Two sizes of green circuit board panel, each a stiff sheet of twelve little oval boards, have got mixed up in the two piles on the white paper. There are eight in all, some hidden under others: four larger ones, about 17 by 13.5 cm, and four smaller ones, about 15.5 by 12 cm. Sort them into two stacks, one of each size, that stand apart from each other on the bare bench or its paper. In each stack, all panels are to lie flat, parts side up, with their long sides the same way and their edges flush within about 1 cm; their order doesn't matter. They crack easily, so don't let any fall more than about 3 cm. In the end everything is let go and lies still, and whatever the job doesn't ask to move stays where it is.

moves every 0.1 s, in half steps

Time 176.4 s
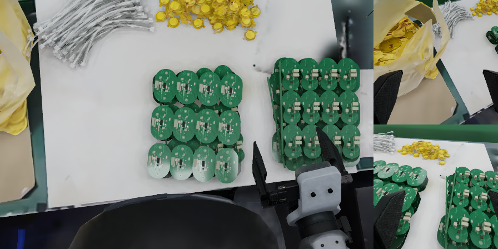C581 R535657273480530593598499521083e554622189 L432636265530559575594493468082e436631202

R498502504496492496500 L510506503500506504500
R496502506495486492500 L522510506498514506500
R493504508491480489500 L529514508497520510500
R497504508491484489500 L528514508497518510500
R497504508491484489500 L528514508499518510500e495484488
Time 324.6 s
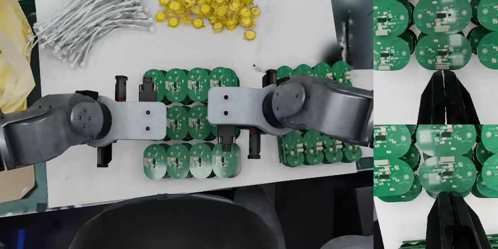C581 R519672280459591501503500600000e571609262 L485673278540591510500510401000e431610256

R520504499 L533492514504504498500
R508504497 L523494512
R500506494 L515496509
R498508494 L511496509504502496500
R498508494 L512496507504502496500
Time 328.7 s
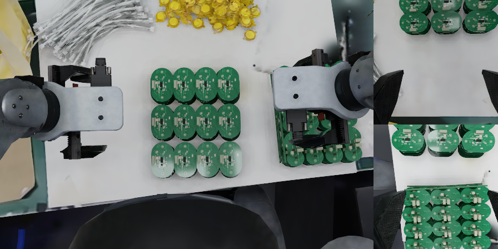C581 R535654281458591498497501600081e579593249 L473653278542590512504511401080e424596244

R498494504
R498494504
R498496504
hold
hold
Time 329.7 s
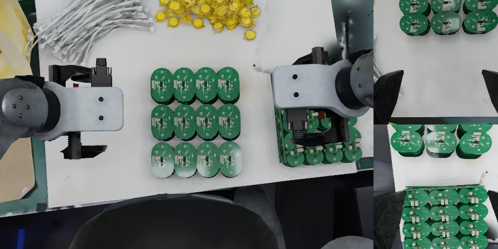C581 R535653282457590499497500600081e579593249 L474653278542590512503512401080e424596244

hold
hold
hold
hold
hold
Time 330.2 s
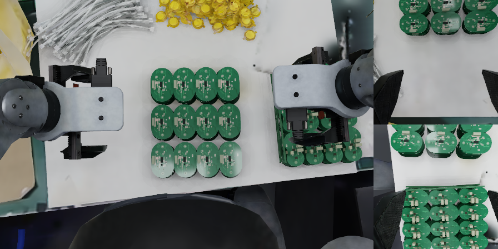C581 R535653282457590499497500600081e579593249 L474653278542590512503512401080e424596244

done
